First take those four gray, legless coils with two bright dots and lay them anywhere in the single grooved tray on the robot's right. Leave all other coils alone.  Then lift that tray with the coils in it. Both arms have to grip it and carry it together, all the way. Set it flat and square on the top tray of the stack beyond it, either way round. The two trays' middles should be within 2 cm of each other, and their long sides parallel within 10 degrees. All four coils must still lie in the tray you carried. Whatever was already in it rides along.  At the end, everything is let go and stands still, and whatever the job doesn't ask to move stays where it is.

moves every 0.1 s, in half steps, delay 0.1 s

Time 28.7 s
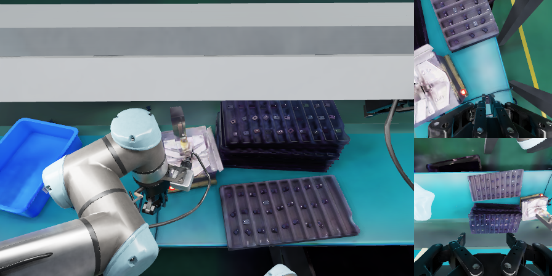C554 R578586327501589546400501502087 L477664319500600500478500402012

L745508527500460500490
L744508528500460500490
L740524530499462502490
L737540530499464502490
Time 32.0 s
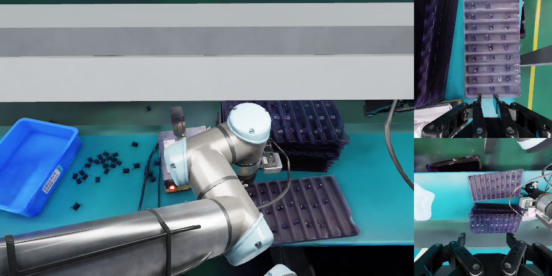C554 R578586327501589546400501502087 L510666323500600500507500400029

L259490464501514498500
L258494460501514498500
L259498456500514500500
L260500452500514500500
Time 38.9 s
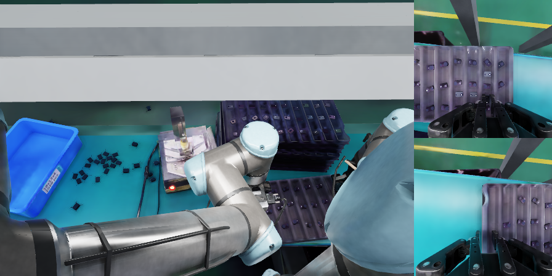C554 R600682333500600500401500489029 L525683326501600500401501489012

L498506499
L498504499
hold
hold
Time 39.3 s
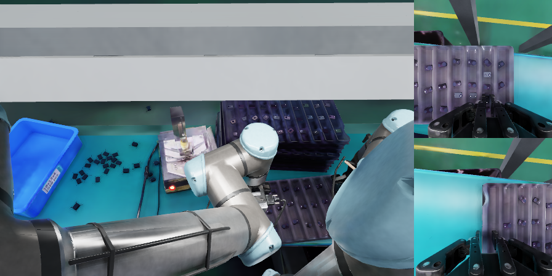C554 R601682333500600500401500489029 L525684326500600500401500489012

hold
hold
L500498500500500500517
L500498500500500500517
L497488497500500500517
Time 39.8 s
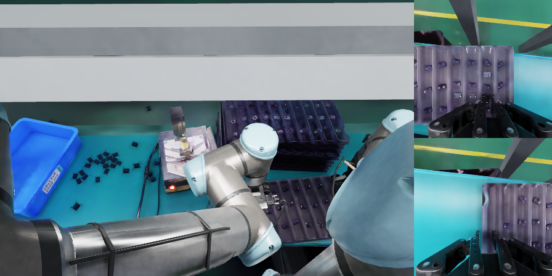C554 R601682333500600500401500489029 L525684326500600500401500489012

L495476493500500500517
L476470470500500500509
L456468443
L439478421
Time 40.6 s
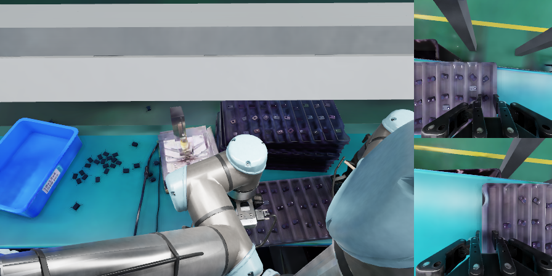C554 R600682333500600499401500489029 L516681315500600500401500489030

L481510476
L490506487
L497502495
hold
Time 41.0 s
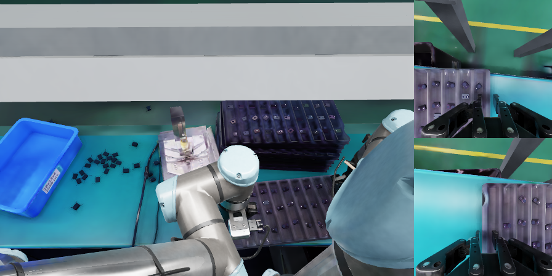C554 R600682333500600500401500489029 L513682311500600500401500489030

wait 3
R501506498 L502506501
R501514498 L502514501
R501518498 L502520501
R500524497 L499524502
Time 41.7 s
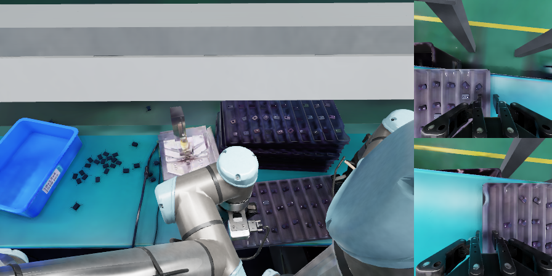C554 R601683334500600500401500489029 L513682311500600500401500489030

R497522497 L499522502
R497518497 L499518502
R498514499 L497512500
R498510499 L497508500
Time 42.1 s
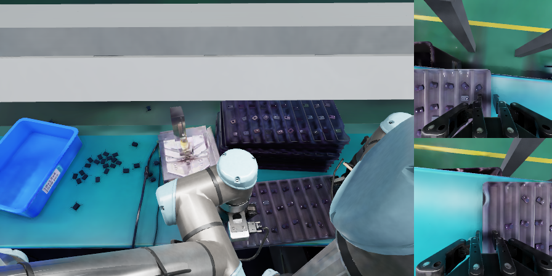C554 R601685333500600500401500489029 L513685311500600500401500489030

R498506499 L497506500
R498504499 L499506502
R498504499500500500471 L499504502500498500471
R498502499500500500471 L499502502500498500471
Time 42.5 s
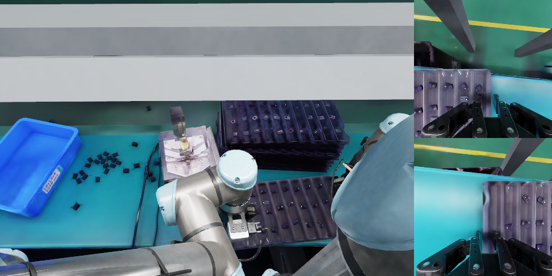C554 R601685334500600500401500489029 L513685311500600500401500489030

R498502499500500500471 L499500502500498500471
hold
R498500499500500500480 L500498500500500500484
R498500499500500500489 L500498500500500500488
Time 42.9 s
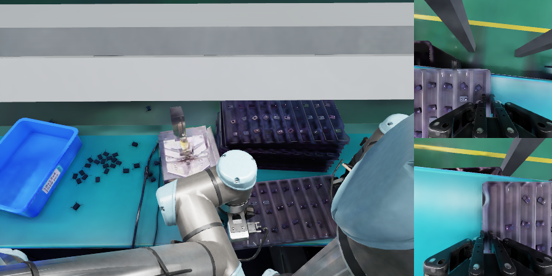C554 R601686333500600500401500489012 L513686311500600500401500489012

R498500499500500500489 L500498500500500500488
R498500499500500500489 L500498500500500500488
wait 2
R498488499 L500488500
R498478499 L500478500
R498450499 L500450500
R502424501 L503422500
R502386501 L504386501
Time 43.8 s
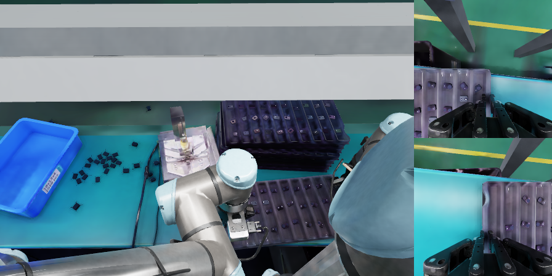C554 R600683333500600500401500489012 L513683311500600500401500489012

R502358501 L504356501
R502332510 L504332508
R502316517 L504314517
R502326554 L504324555
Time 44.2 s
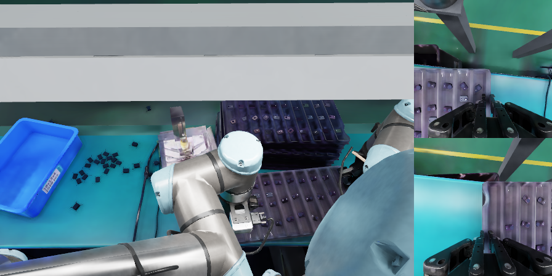C554 R601669334500600500401500489012 L513669311500600500401500488012

R503340591 L503340591
R505382629 L504382633
R505418657500502500490 L504418664500504500490
R505454676500504500490 L505452688
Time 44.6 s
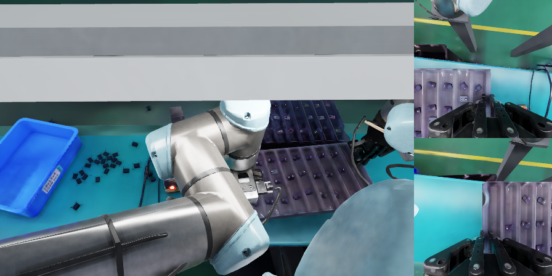C554 R601649345500600500401500489012 L514649323500600500401500489012

R507474685 L505474701500506500490
R506488690500506500490 L503488710500508500490
R508494691500508500490 L504494714500508500490
R506502674500508500490 L502500702500510500490
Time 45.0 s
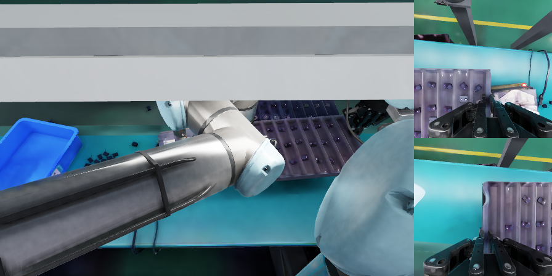C554 R602646367500600500400500491012 L514646347500600500400500491012

R506506658500510500490 L502506686500510500490
R505512629500508500490 L502512655501510498490
R505518603500508500490 L502518629501510498490
R504522573500508500490 L501522597501508498490
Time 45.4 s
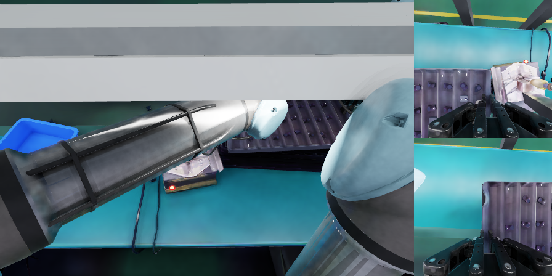C554 R603647385500600500400500495012 L514647368500600500400500495012

R503526552500506500490 L501526574500508500490
R502526533 L502526548
R502526520 L500524531
R501520511 L502520517
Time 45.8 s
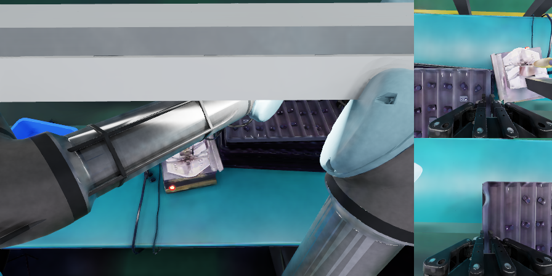C554 R603650391500600500400500497012 L514650376500600500400500497012

R501516506 L502516510
R500510503 L502510507
R502506501 L502506504
R500504500 L502504501
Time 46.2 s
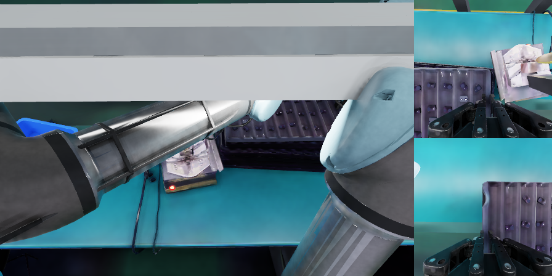C554 R603652392500600500400500498012 L514652377499600499400499498012

hold
hold
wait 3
R500498500500502500518 L502498501501500498517
R500498500500502500518 L502498501500500500517
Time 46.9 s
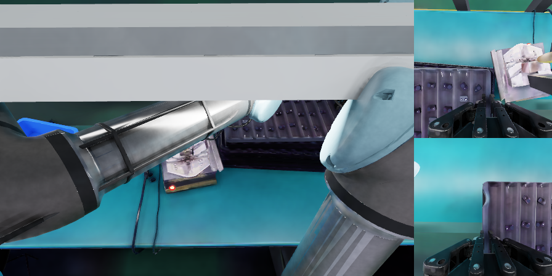C554 R603652392500600500400500498012 L514652378500600500400500498012

R500498500500502500518 L502498501500500500517
R500498500500500500518 L500496500500500500517
R500482503502500501517 L501480498500500500509
R500464503 L500464497
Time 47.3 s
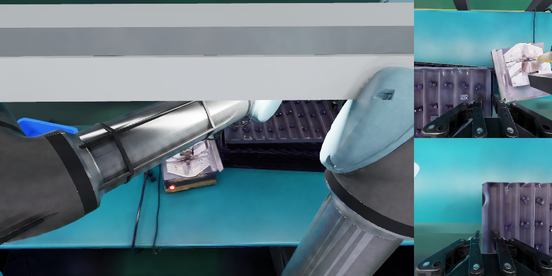C554 R603652392500600499400500498030 L514652378500600500400500498029

R500420503 L500420497
R502378501 L500380500
R503356500 L500358500
R503344500 L500346500
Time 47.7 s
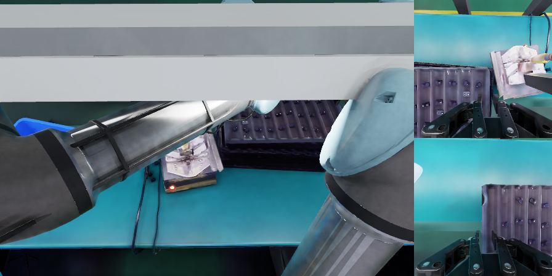C554 R603643392499600500400499498030 L514643378500600500400500498029

R501366498 L498368499
R501392498 L500394497
R501428498 L500428497
R501454498 L500456497
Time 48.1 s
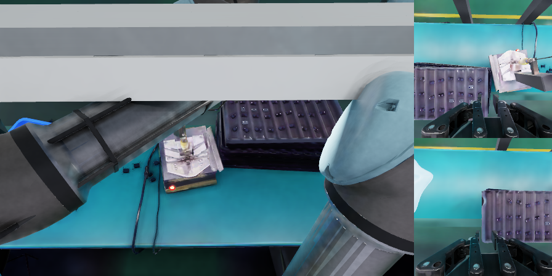C554 R603629392499600500400499498030 L514629378500600500400500498029

R503474500 L498476499
R503486500 L498488499
R503492500 L498494499
R502494501 L500496500
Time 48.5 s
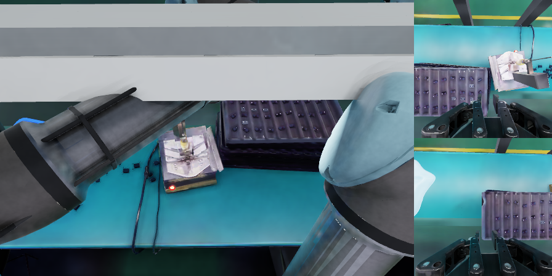C554 R603625392499600500400499498030 L514625378500600500400500498029

R502494501 L500496500
hold
hold
hold
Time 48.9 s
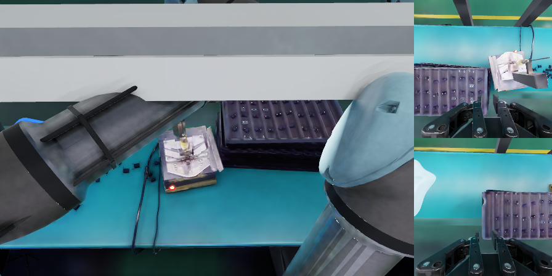C554 R603625392500600500400500498030 L514625378500600500400500498029

hold
hold
hold
hold
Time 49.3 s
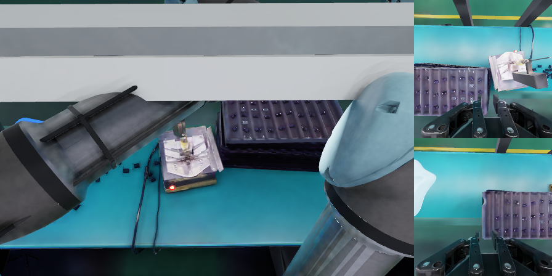C554 R603624392500600500400500498030 L514624378500600500400500498029

hold
hold
hold
hold
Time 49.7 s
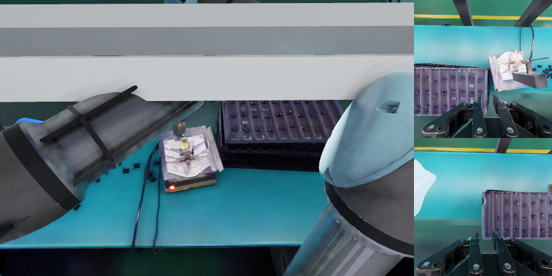C554 R603624392500600500400500498030 L514624378500600500400500498029

hold
hold
hold
hold
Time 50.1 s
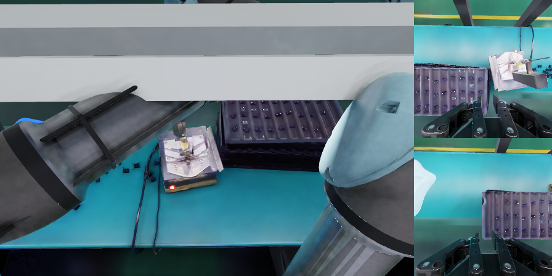C554 R603624392500600500400500498030 L514624378500600500400500498029

done
